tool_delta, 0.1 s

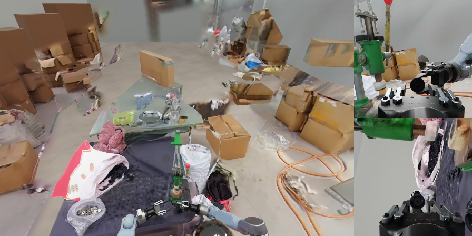R -26 1191 700, -98 -12 18, -9 99 15, 31. L -45 1188 697, 90 0 44, 43 18 -89, 47. Camera 1282, 0 55 84, 100 0 0

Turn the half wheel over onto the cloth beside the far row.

R500500500500500500489 L499501506500500500499
